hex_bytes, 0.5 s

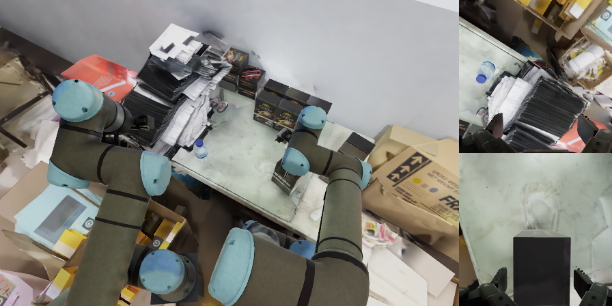R 236 898 458, 0 100 0, 72 0 69, 80. L -284 632 457, -4 89 45, -100 -2 -7, 87. Camera 1041, 0 86 51, 100 0 0

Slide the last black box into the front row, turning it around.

7FF7FE84080080080016A80080080080080080000F
